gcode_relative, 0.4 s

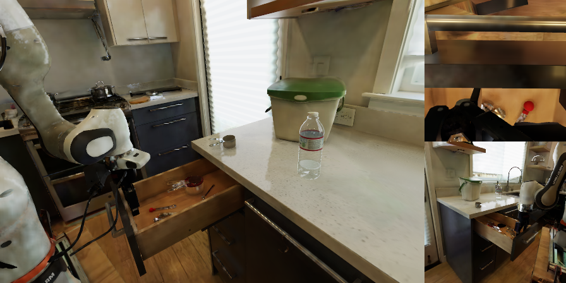R 267 116 -83, -3 0 -100, 24 97 0, 89. Camera 77 -487 380, 64 65 -40, 69 -72 -8

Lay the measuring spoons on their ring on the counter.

G91 G1 X34.3 Y-27.8 Z-8.5 A-0.4 B-0.5 C-13.3 S34.6
